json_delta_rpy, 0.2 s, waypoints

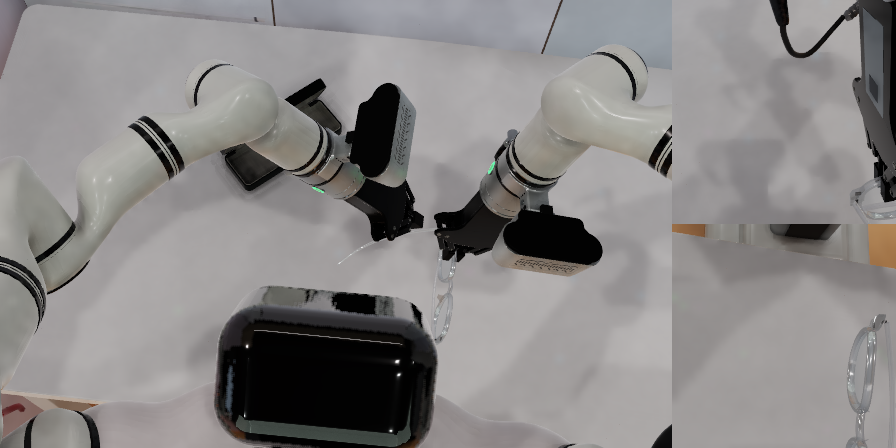R 325 -127 109, -6 26 -96, -1 97 26, 5. L 362 -80 107, 3 -58 -81, -99 10 -11, 0. Camera -64 -15 1017, 42 3 -91, 7 -100 0

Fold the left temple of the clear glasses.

{"right": {"rotation": {"roll": 0.0, "pitch": 0.1, "yaw": -0.1}, "grip": 0.00}, "left": {"position": {"x": -33.4, "y": 1.6, "z": -5.5}, "rotation": {"roll": 0.7, "pitch": 3.0, "yaw": 0.5}}}
